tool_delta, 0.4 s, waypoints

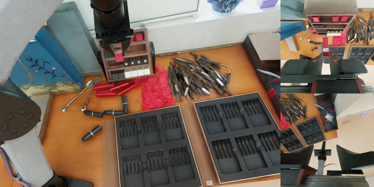R 404 252 137, 10 89 44, 98 -1 -21, 87. L -91 321 319, -10 94 33, 99 7 11, 20. Camera 554, -9 86 50, 99 10 0

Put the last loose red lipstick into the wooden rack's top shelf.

R500500500500500500500 L547496509494506497486
